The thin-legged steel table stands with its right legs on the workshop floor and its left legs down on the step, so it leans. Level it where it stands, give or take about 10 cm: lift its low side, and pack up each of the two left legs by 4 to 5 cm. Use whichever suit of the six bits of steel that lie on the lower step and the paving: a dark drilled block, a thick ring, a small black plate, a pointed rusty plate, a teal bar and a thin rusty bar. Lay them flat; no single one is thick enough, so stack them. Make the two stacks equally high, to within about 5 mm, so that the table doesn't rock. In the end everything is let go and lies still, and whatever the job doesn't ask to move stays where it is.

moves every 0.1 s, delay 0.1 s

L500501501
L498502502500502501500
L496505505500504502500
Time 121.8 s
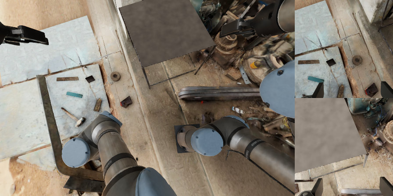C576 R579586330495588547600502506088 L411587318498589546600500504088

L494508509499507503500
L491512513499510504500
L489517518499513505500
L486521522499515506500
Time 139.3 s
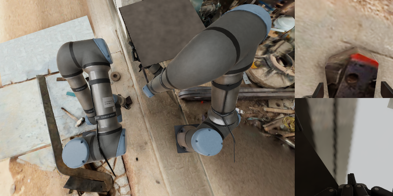C576 R480642367427450548442508419000 L465760304519597515438500578087

R499497499 L500504499
R499497499 L500504500
R499498499 L500505500
R499498499 L500505500
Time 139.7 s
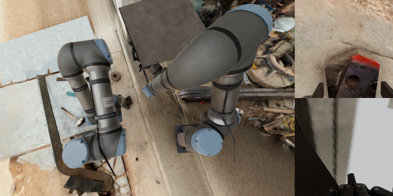C576 R480642367427450548442508419000 L465761304519597515438500578087

R499498499 L500504500
R500498499 L500502500
R500498499
hold
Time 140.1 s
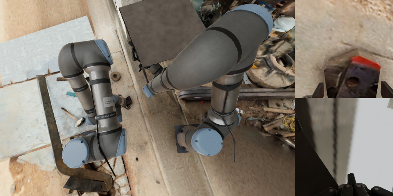C576 R480642367427450548442508419000 L465761304519597515438500578087

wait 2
R499496500
R499493500
R498490501
R498489501
R498488501
R498487502
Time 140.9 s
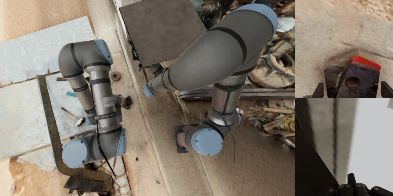C576 R480640367427450548442508419000 L465761304519597515438500578087

R498487502
R499487502
R501485503501500502500
R504483503
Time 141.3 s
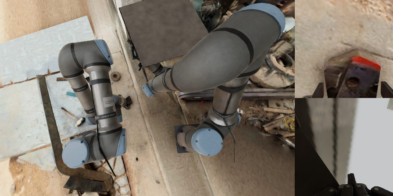C576 R479638367427452548442507419000 L465761304519597515438500578087

R507480504501501504500
R509477505501501505500
R513473506500501506500
R516468508500501507500
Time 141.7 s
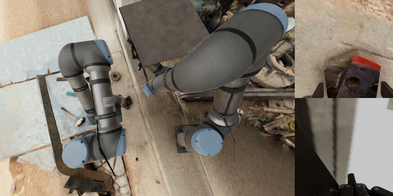C576 R479637367427452548442507419000 L465761304519597515438500578087

R519465509500501508500
R520467509499501508500
R524463510499501509500
R527460511499501509500
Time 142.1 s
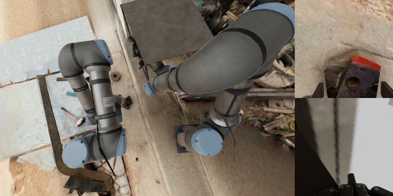C576 R482632368429449549442503419000 L465761304519597515438500578087

R529460511499501510500
R530461512498501510500
R532460512498501510500
R534460513498501510500
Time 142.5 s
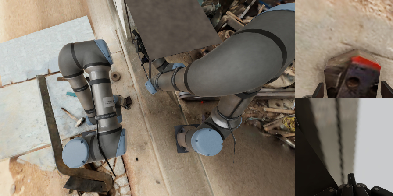C576 R488624370433445550442498419000 L465761304519597515438500578087

R536460513497501510500
R537461513497501511500
R538462514497501511500
R538463514497501511500
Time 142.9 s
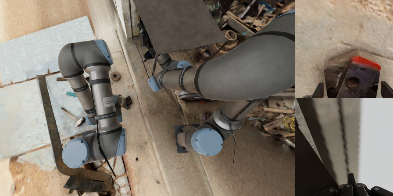C576 R496615373437441551442491419000 L465761304519597515438500578087

R536465514498501510500
R535467514498501510500
R533469514498501509500
R531471514498501508500
